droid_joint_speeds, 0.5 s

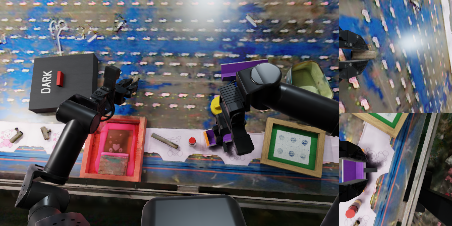R joints -83 -38 99 -95 6 -49 84, 317 -132 129, -25 -7 -97, -26 97 0, 38. L joints -22 41 -23 -94 39 48 -6, 574 252 48, 64 -30 -71, -42 -91 0, 21. Camera 153 -3 1015, 28 9 -95, 4 -100 -8

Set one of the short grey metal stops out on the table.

[0.00, 0.00, 0.00, 0.00, 0.00, 0.00, 0.00, 0.62, -0.03, -0.04, -0.06, 0.12, -0.06, -0.06, -0.03, 1.00]
